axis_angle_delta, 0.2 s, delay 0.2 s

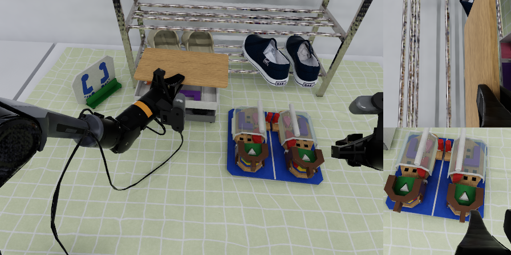R 270 -278 202, 65 5 -76, 8 -100 0, 25. L 473 63 172, 85 -52 0, 0 1 -100, 6. Camera -20 18 579, 64 1 -77, 5 -100 2

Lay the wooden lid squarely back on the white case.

right position: 0.0 0.0 0.0; gripper: 2.6
left position: -1.3 1.1 -5.2; rotation: 0.64 0.24 0.73 2.3; gripper: 0.0
